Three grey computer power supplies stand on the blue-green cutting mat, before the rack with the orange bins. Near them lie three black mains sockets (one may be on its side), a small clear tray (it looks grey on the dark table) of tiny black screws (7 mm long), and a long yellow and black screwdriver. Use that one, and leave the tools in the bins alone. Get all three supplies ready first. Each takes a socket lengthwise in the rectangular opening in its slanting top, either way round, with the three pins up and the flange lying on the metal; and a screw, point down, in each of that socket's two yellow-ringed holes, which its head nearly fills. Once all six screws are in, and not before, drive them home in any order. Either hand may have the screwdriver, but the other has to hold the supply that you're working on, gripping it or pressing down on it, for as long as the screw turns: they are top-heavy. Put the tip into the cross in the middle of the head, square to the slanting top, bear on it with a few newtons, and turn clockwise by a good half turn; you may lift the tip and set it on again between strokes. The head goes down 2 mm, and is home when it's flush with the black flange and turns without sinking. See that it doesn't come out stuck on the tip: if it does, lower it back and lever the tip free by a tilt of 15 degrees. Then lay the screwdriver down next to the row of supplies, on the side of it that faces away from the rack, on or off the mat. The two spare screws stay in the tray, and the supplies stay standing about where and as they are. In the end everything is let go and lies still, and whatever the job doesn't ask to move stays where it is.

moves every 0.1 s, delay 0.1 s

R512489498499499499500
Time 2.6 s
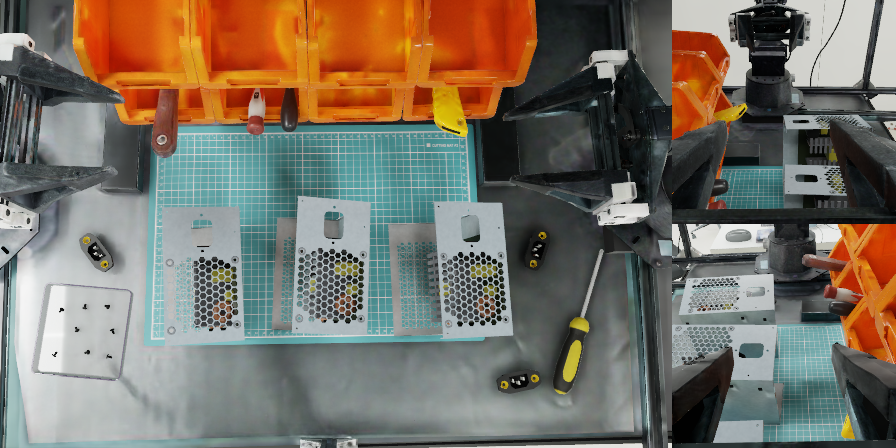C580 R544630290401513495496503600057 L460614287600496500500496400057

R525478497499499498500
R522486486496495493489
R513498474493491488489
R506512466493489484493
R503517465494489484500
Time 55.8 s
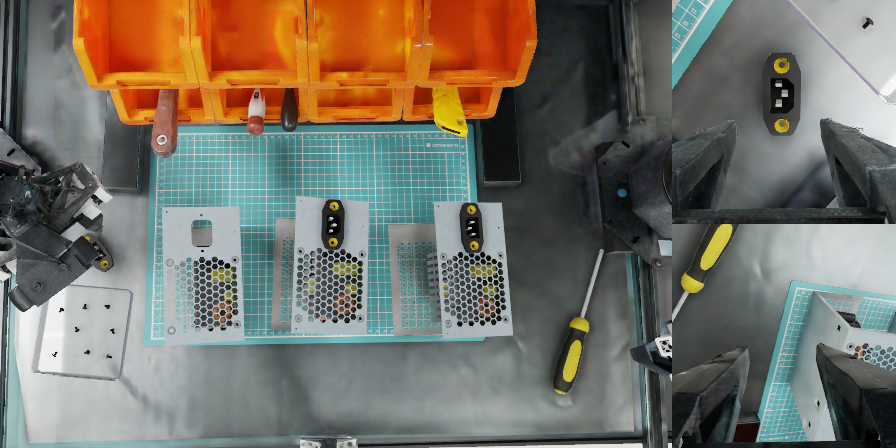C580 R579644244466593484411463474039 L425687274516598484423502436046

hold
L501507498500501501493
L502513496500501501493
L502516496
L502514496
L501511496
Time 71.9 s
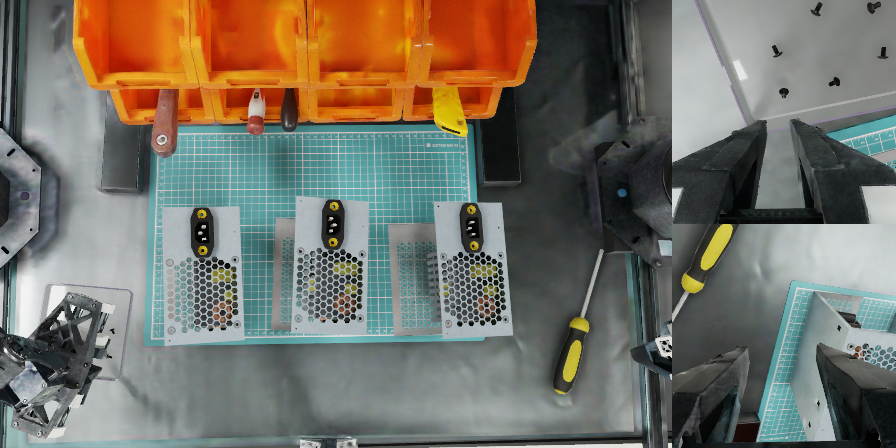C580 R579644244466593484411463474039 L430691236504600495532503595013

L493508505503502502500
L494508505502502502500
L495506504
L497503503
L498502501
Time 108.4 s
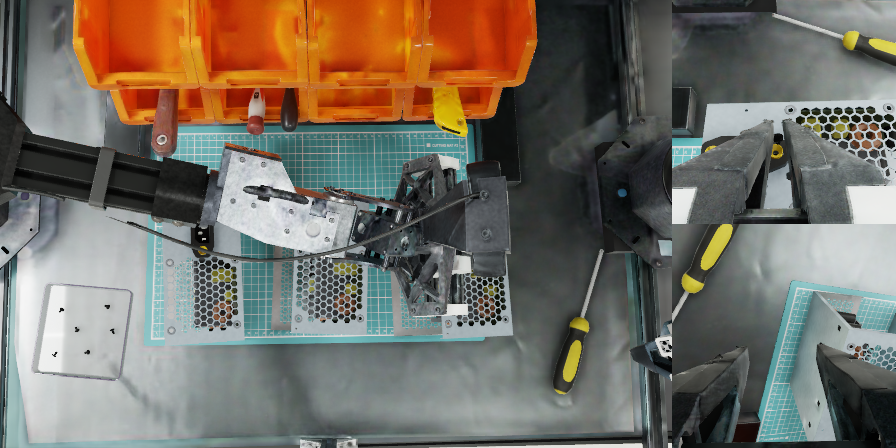C580 R579644244466593484411463474039 L545655270577564503504500400005

L501511501
L500507500
L500503500
hold
hold
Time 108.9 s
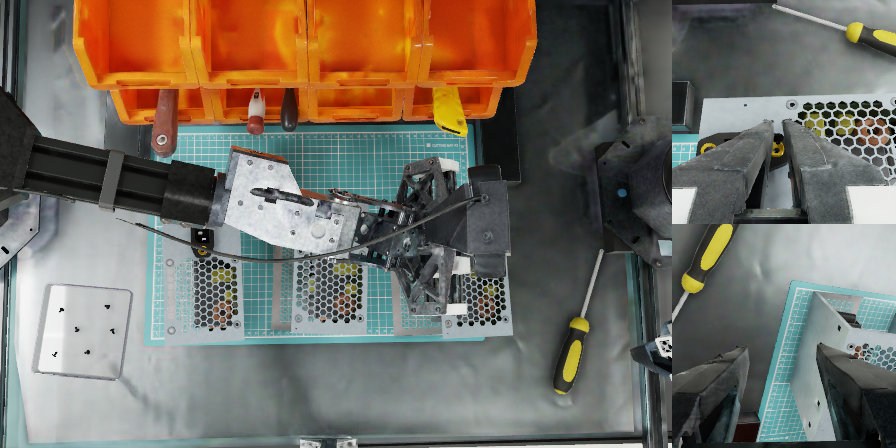C580 R579644244466593484411463474039 L545657270576565503503500400005

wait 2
L499502501
L499503501
L499504501
L497507500
L497508500
L497508500
L497507500
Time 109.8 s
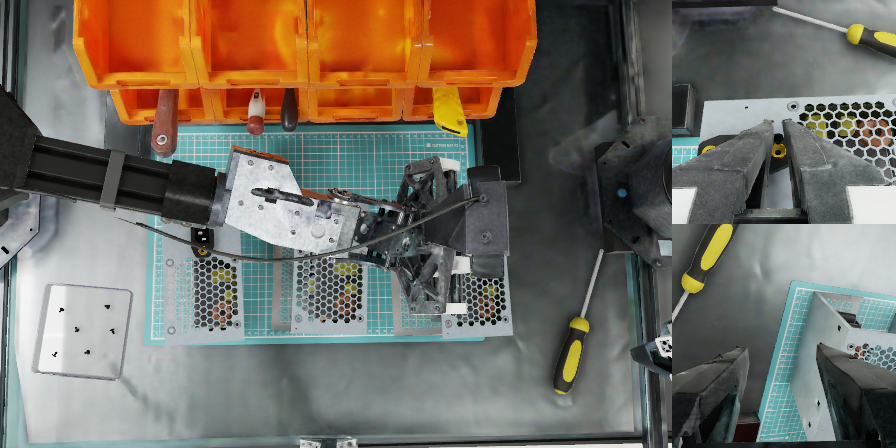C580 R579644244466593484411463474039 L545658271577564503503501400005

L497506500
L497505500
L497505500
L498504500
hold
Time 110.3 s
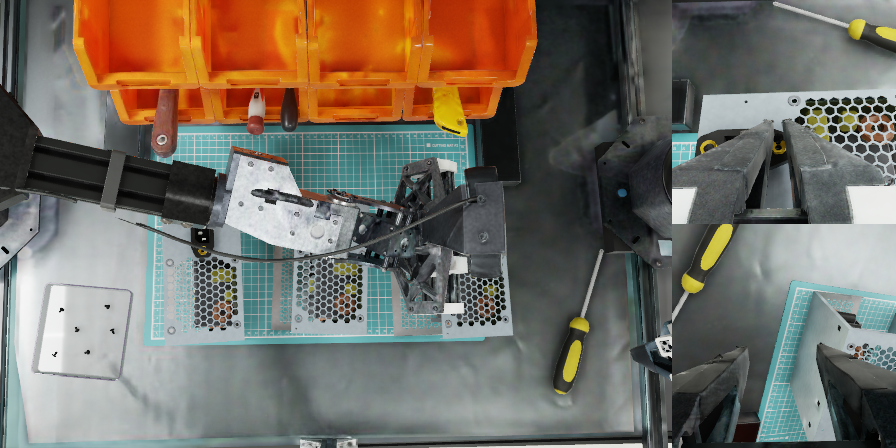C580 R579644244466593484411463474039 L545659271576565503503501400005

hold
hold
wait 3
L500499500500500500514
L500499500500500500508
L500499500
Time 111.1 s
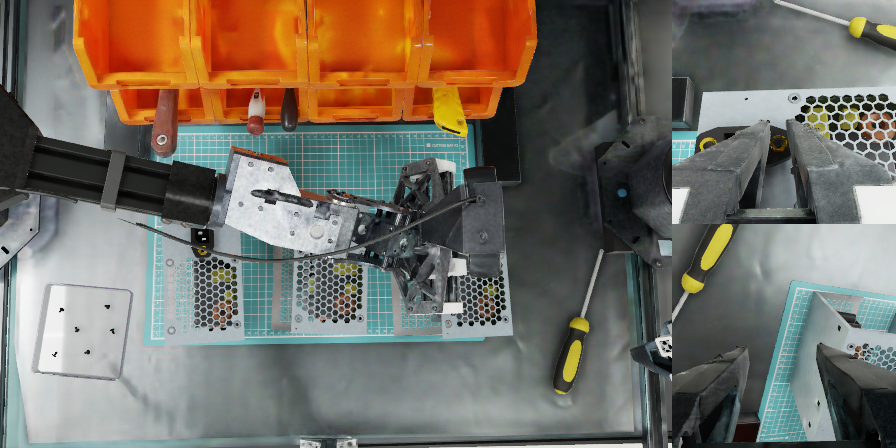C580 R579644244466593484411463474039 L545660271576565503503501400012

hold
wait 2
L497493500
L493488499
L490486499
L489483499
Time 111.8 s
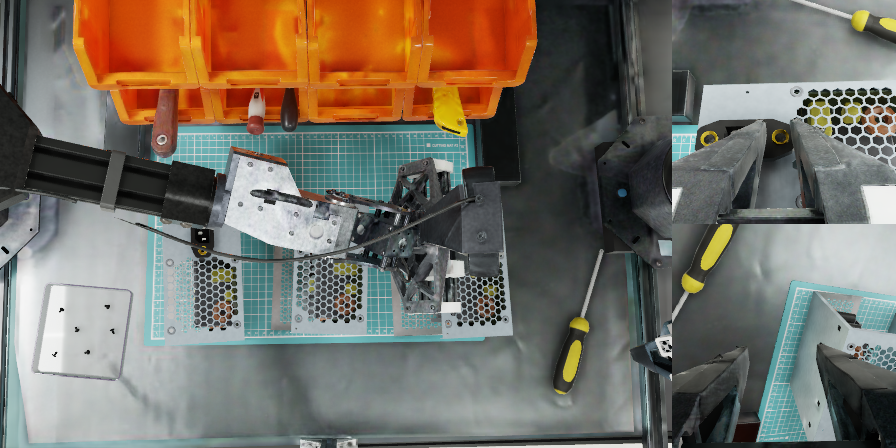C580 R579644244466593484411463474039 L543660271575566504504501400013

L490483499
L491484498
L491483498
L491483497500501497500
L493485496
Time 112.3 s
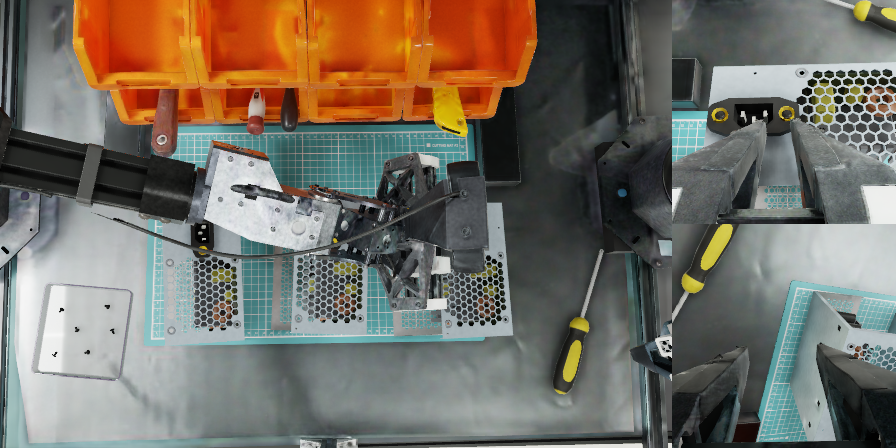C580 R579644244466593484411463474039 L539658272574567504504501400013

L496486496
L498488495
L499487495
L499487496
L499488495
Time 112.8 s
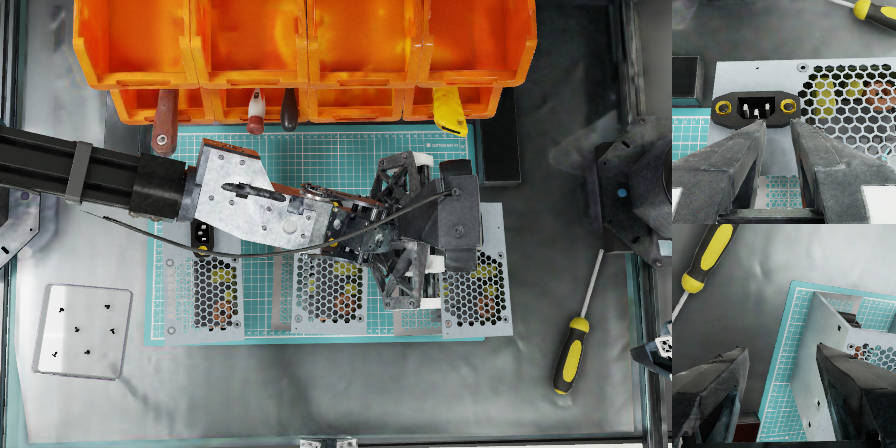C580 R579644244466593484411463474039 L538657272575566504504501400013

L499490496
L500494498
L500498500
hold
hold
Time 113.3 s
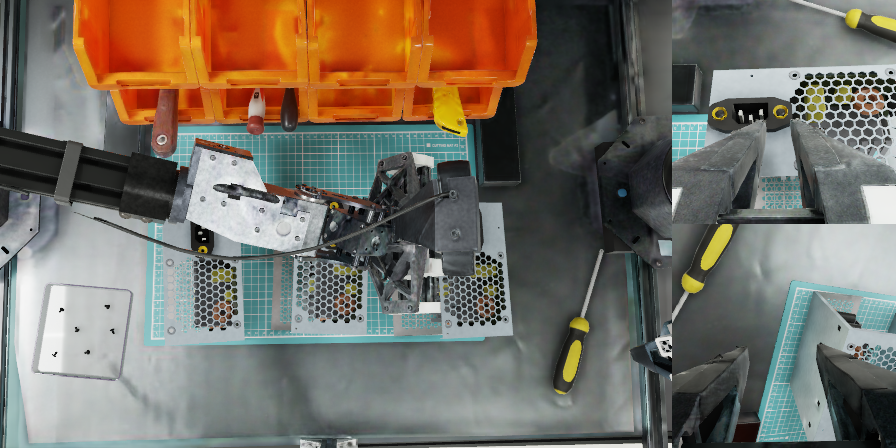C580 R579644244466593484411463474039 L538655271576565503503501400013

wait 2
L487487491501502503500
L473473480502504507500
L465474474503506509500
L462483472503508509500
L462493475503507509500
L474498485503505507500
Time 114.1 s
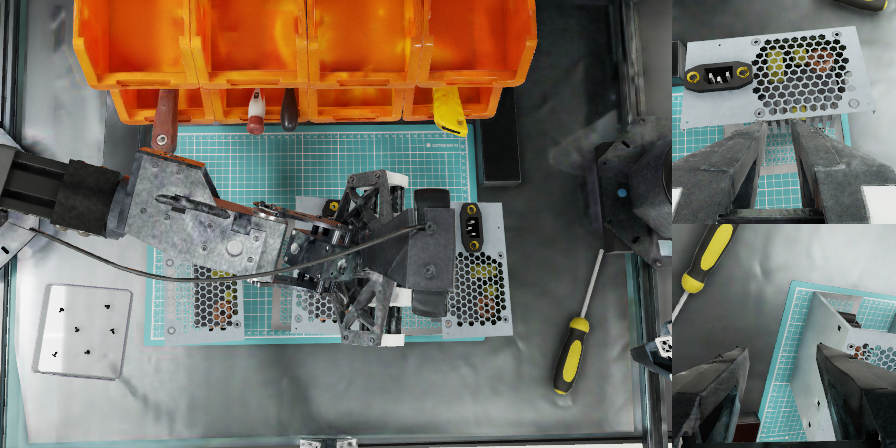C580 R579644244466593484411463474039 L525645262569572500496504400013

L474499487503505507500
L469500486504506509500
L463498482504507510500
L473500485503506507500
L472501487502506507500
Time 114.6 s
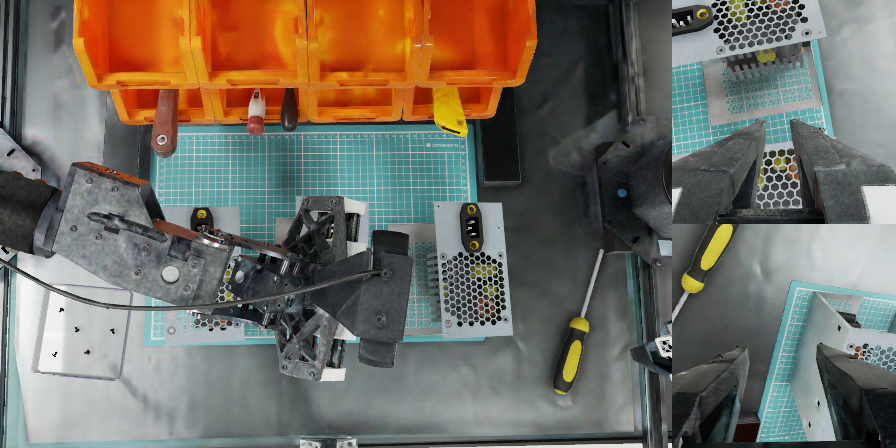C580 R579644244466593484411463474039 L512642254562579497487507401013

L468502489503507508500
L462500487504508510500
L473501488503506507500
L471503488503506508500
L467503491503507509500
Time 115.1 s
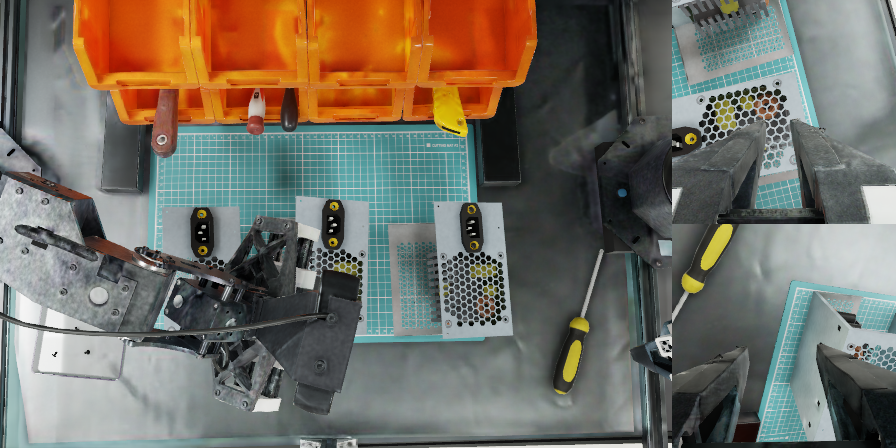C580 R579644244466593484411463474039 L500640250554584495478508403013

L460502489504509510500
L472503491503507507500
L470505491503507508500
L466505493504508509500
L459504492504509510500
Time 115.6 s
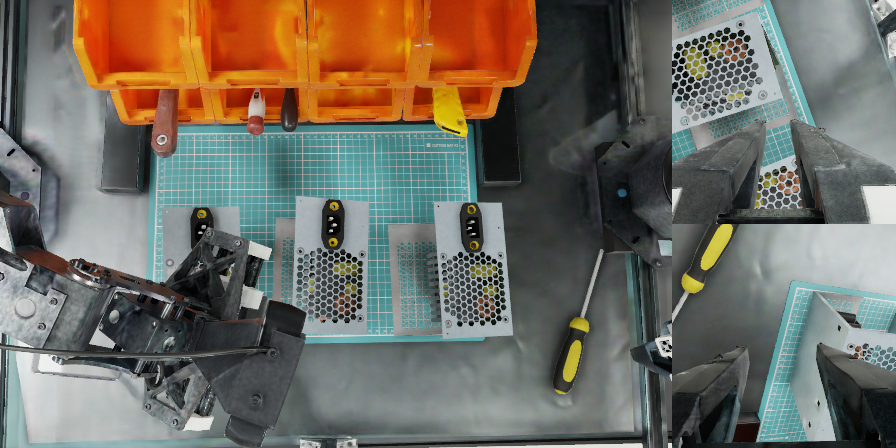C580 R579644244466593484411463474039 L485638246545589492467509406013

L471505493503507508500
L471509494504507508500
L467514495504508510500
L459514492505511511500
L471512494504508508500
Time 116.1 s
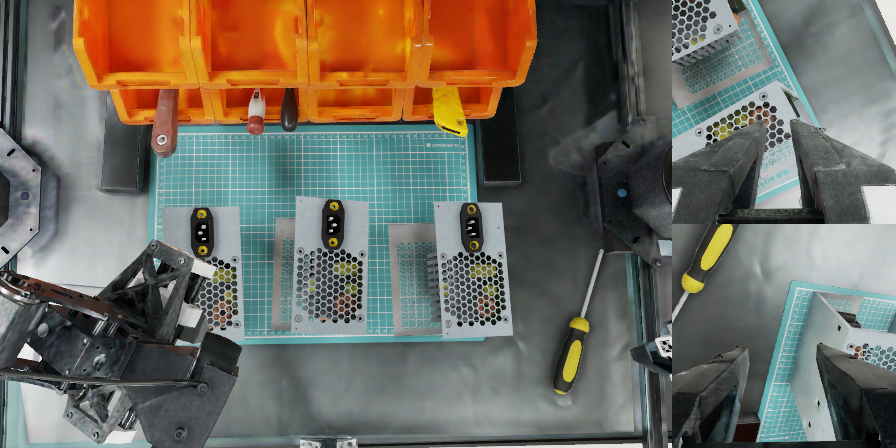C580 R579644244466593484411463474039 L470639243535593491455508411013

L473519494504508508500
L470525495504509509500
L464529493505510511500
L474524494504507509500
L477528496504507508500
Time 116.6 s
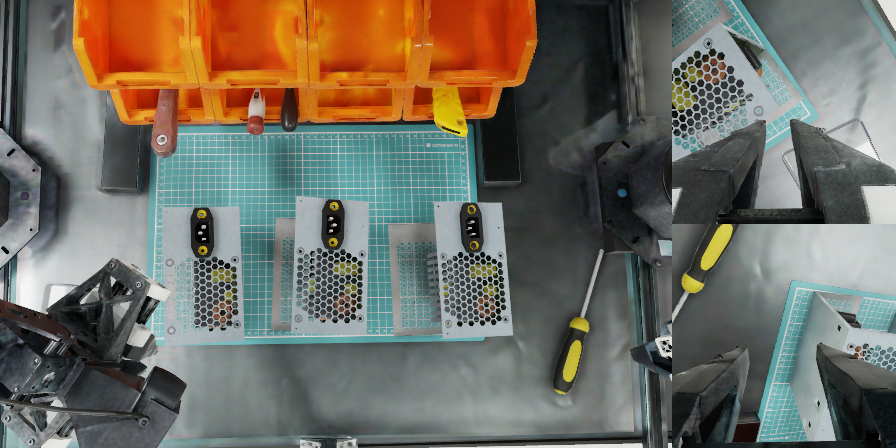C580 R579644244466593484411463474039 L457645240525596491444507417013

L477534497504507508500
L473539495505508509500
L480530495504506507500
L481533497504506506500
L481538498504506506500
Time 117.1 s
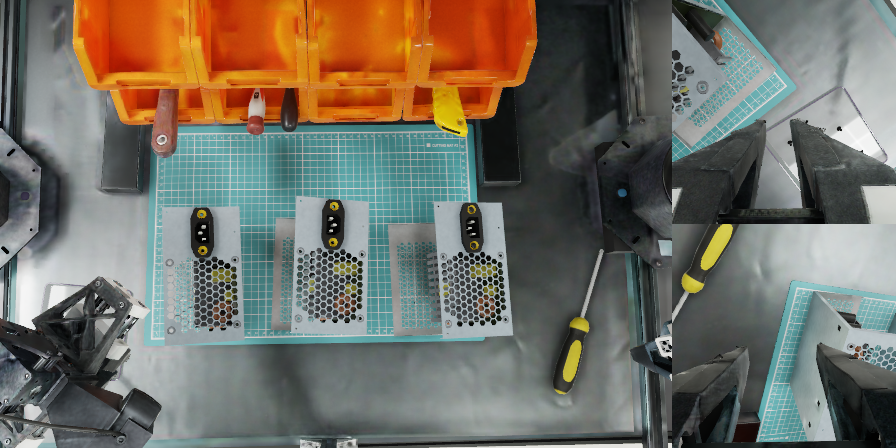C580 R579644244466593484411463474039 L449654239518598492438505422013

L478543498505506507500
L483534499504505506500
L482535501504504507500
L478540503505505507500
L474546504506506508500
